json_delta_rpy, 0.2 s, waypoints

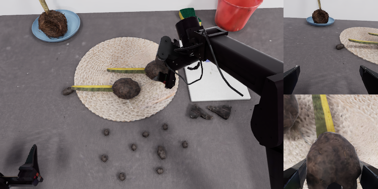R 523 -73 45, 27 53 -81, 96 -24 16, 66. L 235 295 113, 97 -5 -24, -4 -100 6, 92. Camera 75 -4 602, 53 -1 -84, -3 -100 0

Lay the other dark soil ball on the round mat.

{"right": {"position": {"x": -6.1, "y": 6.6, "z": -1.4}, "rotation": {"roll": 2.3, "pitch": 1.5, "yaw": 1.5}, "grip": 0.57}, "left": {"position": {"x": 0.0, "y": 0.0, "z": 0.1}}}
